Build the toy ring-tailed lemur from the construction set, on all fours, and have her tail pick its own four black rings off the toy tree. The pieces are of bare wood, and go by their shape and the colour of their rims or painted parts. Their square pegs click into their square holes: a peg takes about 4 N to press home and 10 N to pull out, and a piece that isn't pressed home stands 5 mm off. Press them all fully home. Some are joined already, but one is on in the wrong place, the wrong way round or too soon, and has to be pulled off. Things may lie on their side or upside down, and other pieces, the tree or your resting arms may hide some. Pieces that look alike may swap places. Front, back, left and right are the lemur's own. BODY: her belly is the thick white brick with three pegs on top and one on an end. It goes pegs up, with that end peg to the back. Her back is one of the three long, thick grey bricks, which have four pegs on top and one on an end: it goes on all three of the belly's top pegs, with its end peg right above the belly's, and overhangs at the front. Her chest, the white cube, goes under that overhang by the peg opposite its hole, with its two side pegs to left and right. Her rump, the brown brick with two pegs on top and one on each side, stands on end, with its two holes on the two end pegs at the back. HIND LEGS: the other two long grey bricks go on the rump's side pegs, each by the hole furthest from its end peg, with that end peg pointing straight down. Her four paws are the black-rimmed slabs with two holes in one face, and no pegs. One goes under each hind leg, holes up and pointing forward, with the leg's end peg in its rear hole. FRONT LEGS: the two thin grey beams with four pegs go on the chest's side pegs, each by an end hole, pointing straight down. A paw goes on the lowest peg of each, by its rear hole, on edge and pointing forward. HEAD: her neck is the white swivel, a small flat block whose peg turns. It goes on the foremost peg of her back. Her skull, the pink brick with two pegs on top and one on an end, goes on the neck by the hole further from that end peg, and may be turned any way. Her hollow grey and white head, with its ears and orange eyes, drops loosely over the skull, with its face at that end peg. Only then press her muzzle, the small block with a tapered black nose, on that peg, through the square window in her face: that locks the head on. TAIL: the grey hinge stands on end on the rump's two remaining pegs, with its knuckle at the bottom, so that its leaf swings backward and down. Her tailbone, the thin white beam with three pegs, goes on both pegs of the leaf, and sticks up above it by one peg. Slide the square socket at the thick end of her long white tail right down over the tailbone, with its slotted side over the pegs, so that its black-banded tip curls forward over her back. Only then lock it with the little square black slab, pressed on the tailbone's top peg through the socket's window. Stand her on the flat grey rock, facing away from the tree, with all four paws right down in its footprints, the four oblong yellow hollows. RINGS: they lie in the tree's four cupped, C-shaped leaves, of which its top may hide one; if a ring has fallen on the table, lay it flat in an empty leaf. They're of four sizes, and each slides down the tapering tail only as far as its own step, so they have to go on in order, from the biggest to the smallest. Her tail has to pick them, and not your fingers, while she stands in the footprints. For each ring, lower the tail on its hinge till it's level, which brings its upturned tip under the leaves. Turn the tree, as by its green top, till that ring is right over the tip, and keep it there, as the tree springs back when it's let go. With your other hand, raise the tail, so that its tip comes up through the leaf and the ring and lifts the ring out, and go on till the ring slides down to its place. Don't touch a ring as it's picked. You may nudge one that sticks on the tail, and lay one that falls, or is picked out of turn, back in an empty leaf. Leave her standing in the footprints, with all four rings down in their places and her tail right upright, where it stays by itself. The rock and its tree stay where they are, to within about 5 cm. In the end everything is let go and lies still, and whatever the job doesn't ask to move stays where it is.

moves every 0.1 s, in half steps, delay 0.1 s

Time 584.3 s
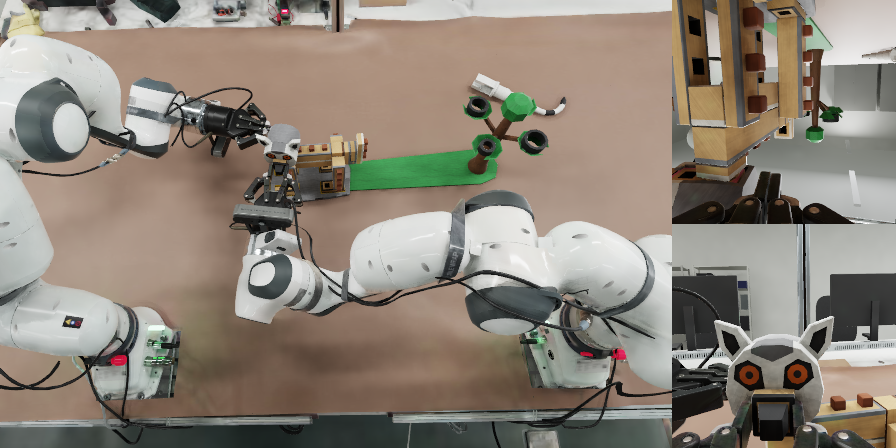C570 R467713361510502600600500490030e562648286 L465715388598499480520500598001e383621329

L507466485
L504480482
L504486482
L504486482
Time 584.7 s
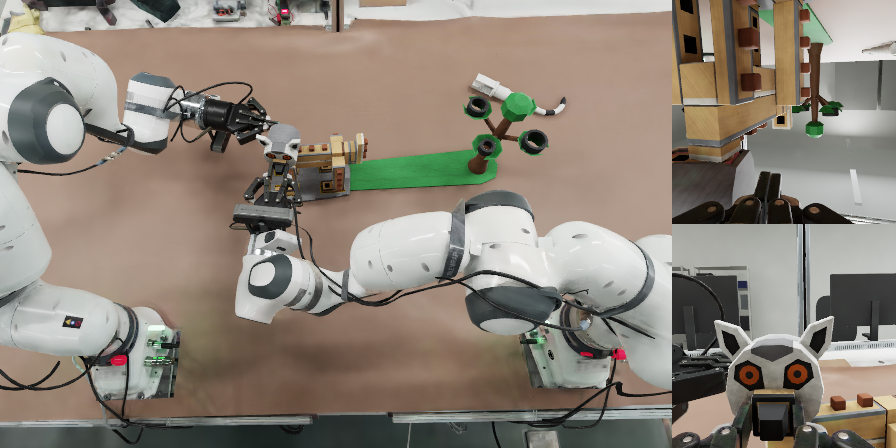C570 R467713361510502600600500490030e562648286 L466712388598499479521499598001e383619327

L504486482
L504486482
L505486483
L505486483
L505486483
L503486484
L503486484
L503486486
L502488489
L500488489
L501492491
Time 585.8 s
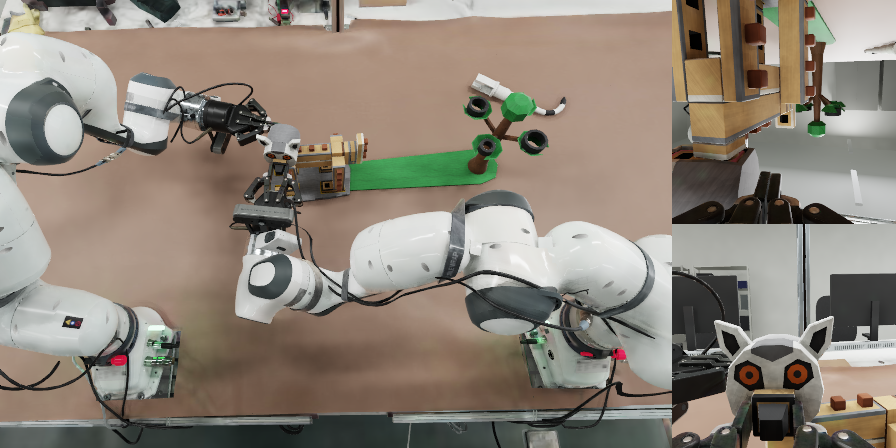C570 R467713361510502600600500490030e562648286 L466711387598499479521500598001e383619327

L499496496
hold
hold
hold
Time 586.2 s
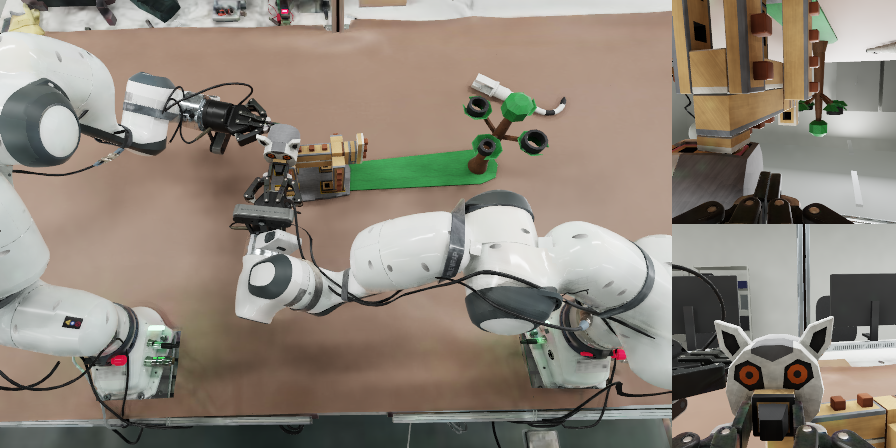C570 R467713361510502600600500490030e562648286 L466710386598500479521500598001e383617325

hold
hold
hold
hold
hold
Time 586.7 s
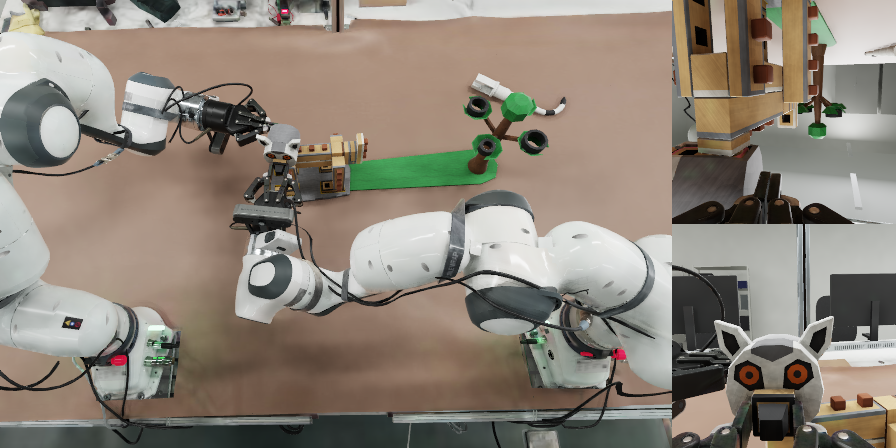C570 R467713361510502600600500490030e562648286 L466710386598501479521500598001e384617325

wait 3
L500500494
L500500489
L499498485
L498498484
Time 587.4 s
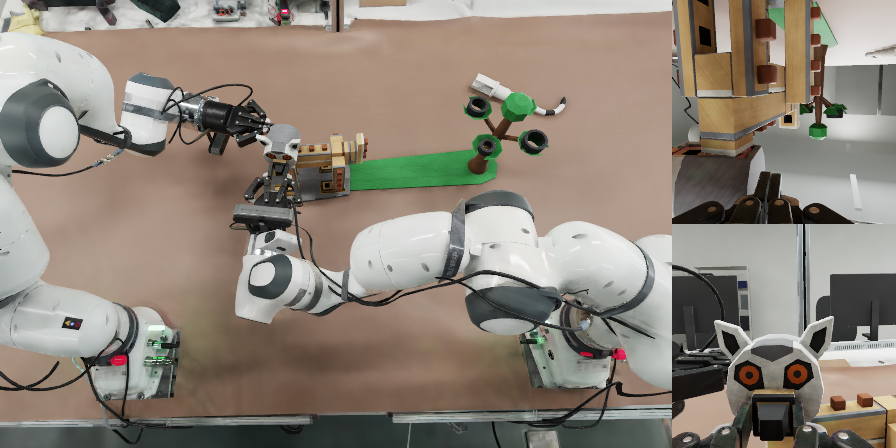C570 R467713361510502600600500490030e562648286 L466710385598501479521501598001e384617325

L498498484
L498498484
L499498485
L500498487
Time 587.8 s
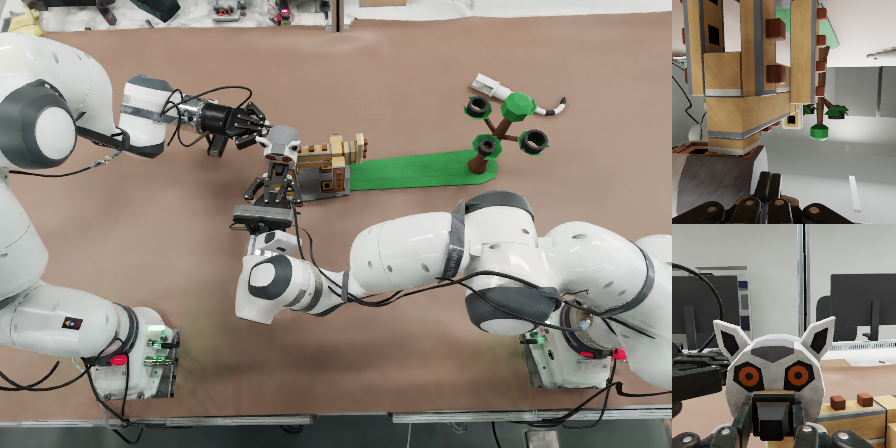C570 R467713361509502600600500491030e562648286 L465710383598502480520502598001e383616324

L502498489
L502498489
L502498489
L502498489
L502498489
L502498489
L504498499
L503498509
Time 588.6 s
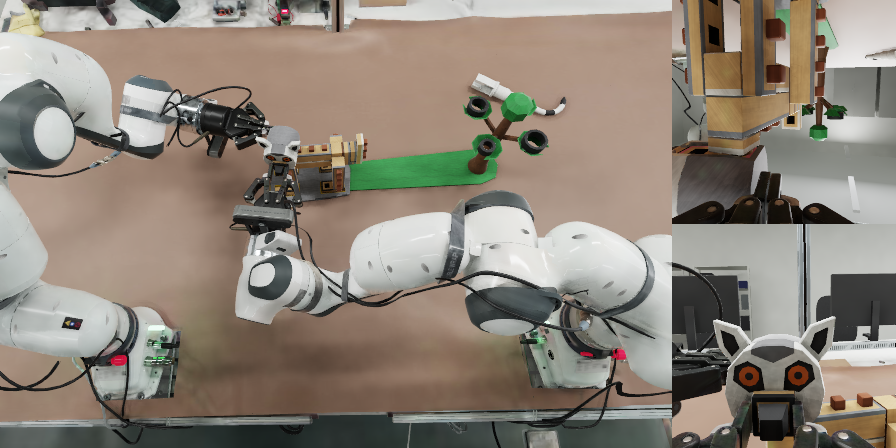C570 R467713361509502600600500491030e562648286 L465710383598502480520501598001e383615323

L500498517
L495498527
R501500502500500500528 L486498533
R501500502500500500528 L479498535
R500500500500500500528 L474500535
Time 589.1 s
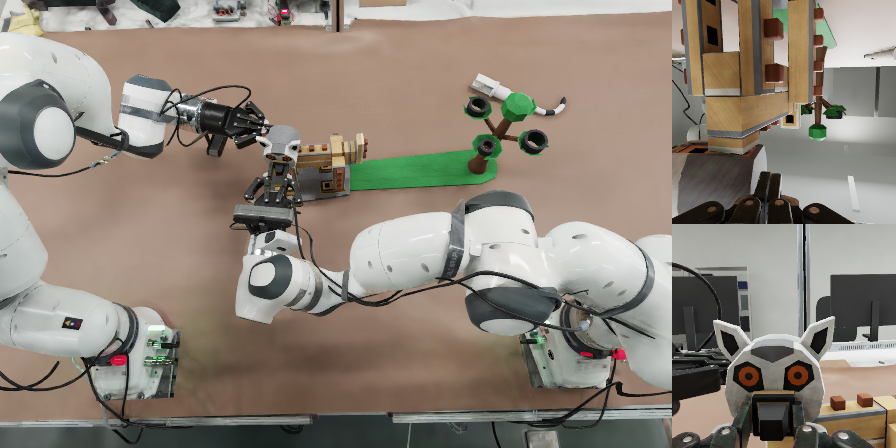C570 R467713361510502600600500490034e562648286 L465710384598502481519501598001e383615323

R499500498500500500519 L474500535
R495500491498500501506 L475502530
R493500486 L474504529
R492500484 L474506529499506496500
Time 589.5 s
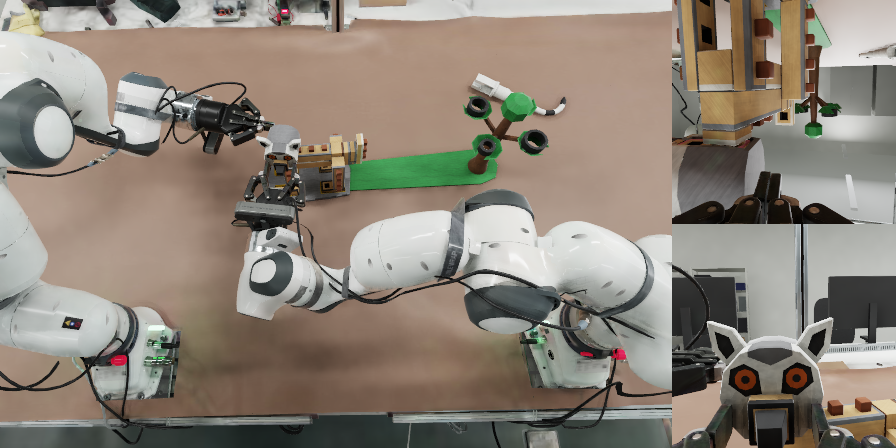C570 R468713363510501599599499490058e562648286 L462709386598502482518500598001e383615323

R492500484 L476506528499506496500
R492500484 L480508527
R492500484 L486510526
R493500486 L489512523
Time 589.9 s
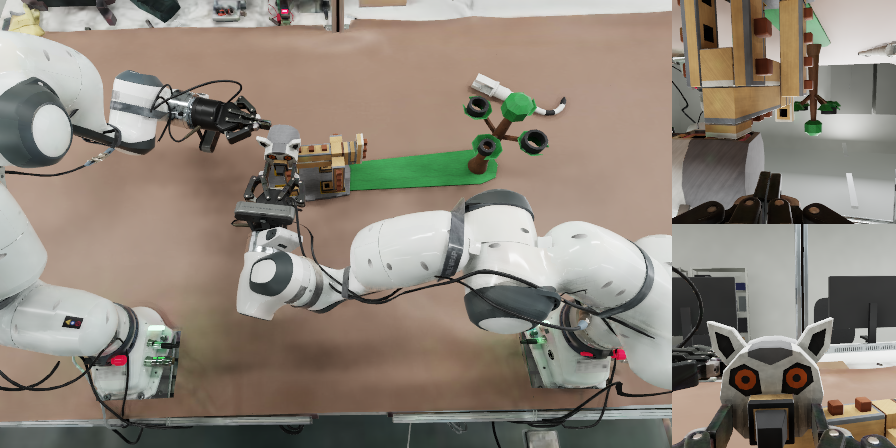C570 R468713363510501599599499490058e562648286 L460709387598502482518500598001e382615323

R493498488 L491512522
R495498491 L491514522
R497498497 L491514522
R499498498 L491514522
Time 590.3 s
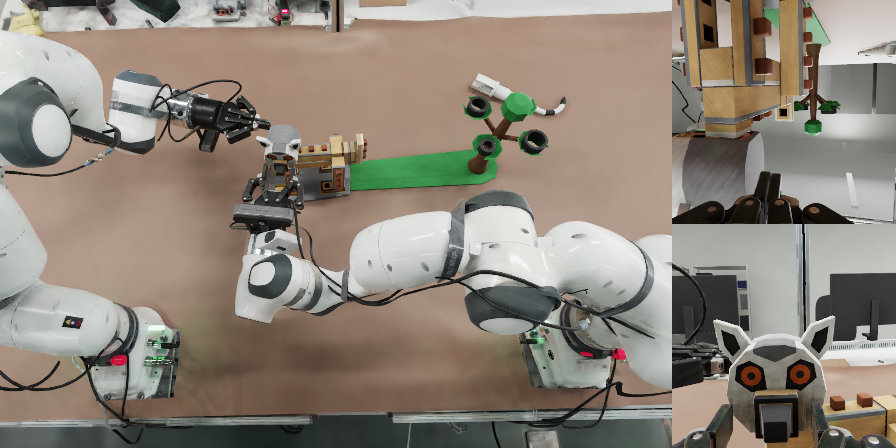C570 R467713361510502599600500490058e562648286 L460708387598502482519500598001e382615324

L491512522
L491512522
L494510524
L496508523
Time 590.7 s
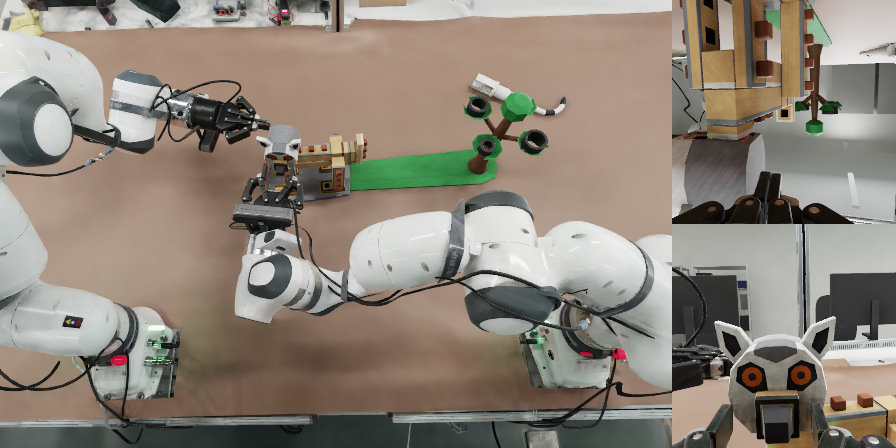C570 R467713361510502599600500490058e562648286 L459709387598501481519500598001e382616324

L497506520
L497504520
L497504516
L499502515
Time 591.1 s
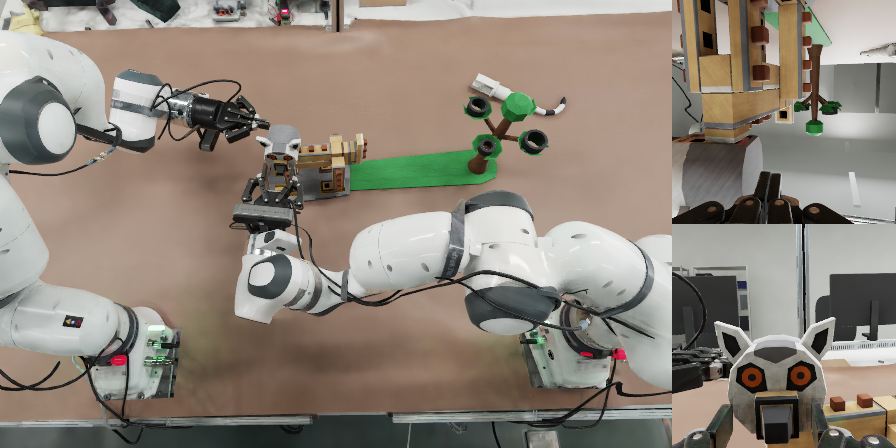C570 R467712361510502599600500490058e562648286 L459710388598501480520500598001e381617326

L498500513
L498500513
L498500513
L498500513
L498500513
L498500513
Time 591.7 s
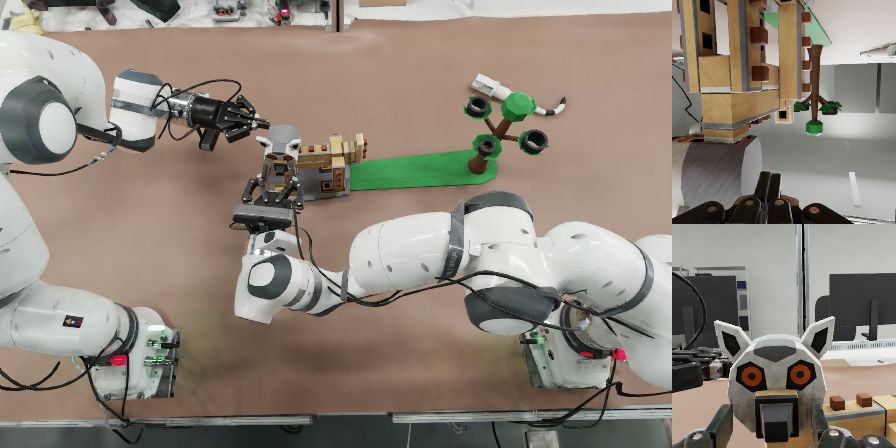C570 R467713361510502599600500490058e562648286 L459710388598501480520500598001e381618326

L501502508
L501502504
hold
hold
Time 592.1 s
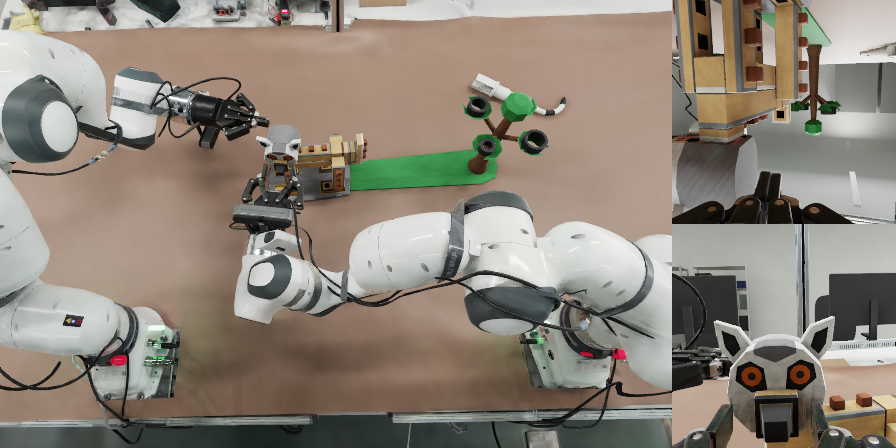C570 R467713361510502599599500490058e562648286 L459710390598500479521500598001e381619327

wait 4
R499500498
R501500496
R498500477
R497498463
R500492442499500498500
R504484430497500497500
